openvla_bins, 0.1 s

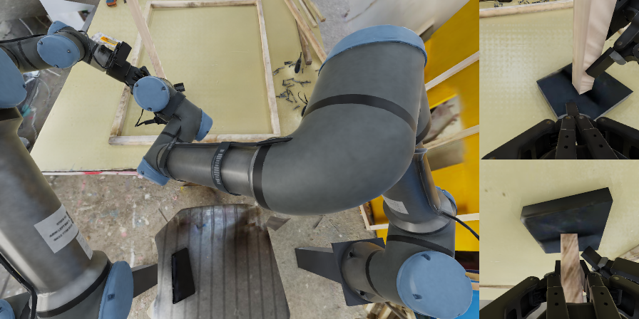R -265 -252 730, -22 -34 91, -96 24 -14, 25. L -315 -265 779, 74 36 57, -11 90 -43, 0. Camera 648, 5 -38 -93

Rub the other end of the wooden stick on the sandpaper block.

130 128 128 128 128 128 0 128 128 128 128 128 128 0
